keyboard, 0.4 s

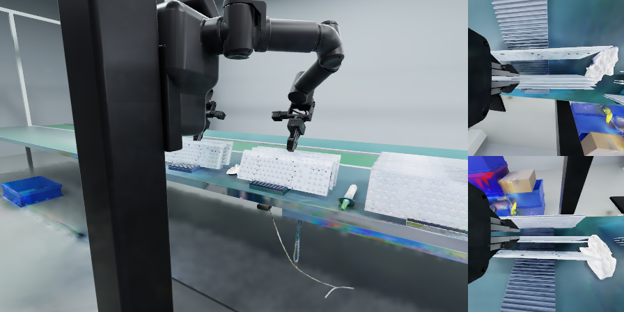R 241 187 1032, -30 84 -45, 47 54 70, 10. L -199 194 1328, -24 86 -46, -40 -52 -76, 10. Camera 321, 0 21 98, 100 0 0

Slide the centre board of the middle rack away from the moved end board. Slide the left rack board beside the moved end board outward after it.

R> d2 f1 w2 x1 L> d1 f2 w2
